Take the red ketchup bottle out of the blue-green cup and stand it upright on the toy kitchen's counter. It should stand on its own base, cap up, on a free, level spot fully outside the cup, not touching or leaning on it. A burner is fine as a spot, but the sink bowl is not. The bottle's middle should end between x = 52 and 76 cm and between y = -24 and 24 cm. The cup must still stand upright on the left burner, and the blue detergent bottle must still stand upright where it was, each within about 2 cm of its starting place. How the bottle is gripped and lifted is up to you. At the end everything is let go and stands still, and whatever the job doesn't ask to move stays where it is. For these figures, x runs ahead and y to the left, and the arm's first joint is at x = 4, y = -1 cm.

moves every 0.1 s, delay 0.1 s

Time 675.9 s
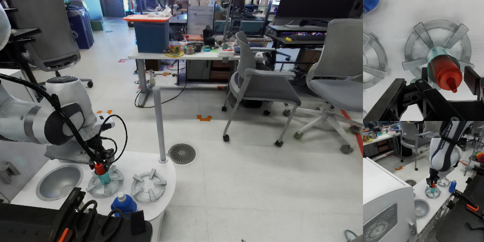C537 R427632354500600500401499516043e419473293

R498500500499500500460
R499500499499500500465
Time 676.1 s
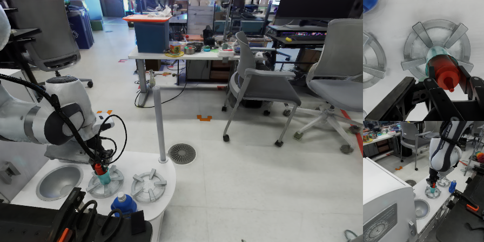C537 R427633354500600501401499516034e419473293

R499495493498500500466
R499490487497500500466
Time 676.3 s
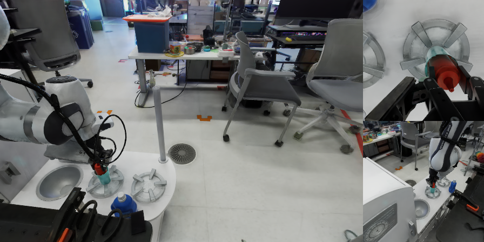C537 R427633354500600501401499516034e419473293

R499480487497500500490
R499470488
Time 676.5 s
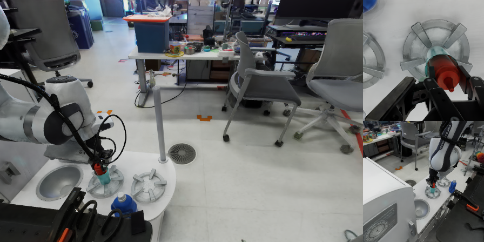C537 R427632354499600500401499516034e419472293

R500457489
R500447489
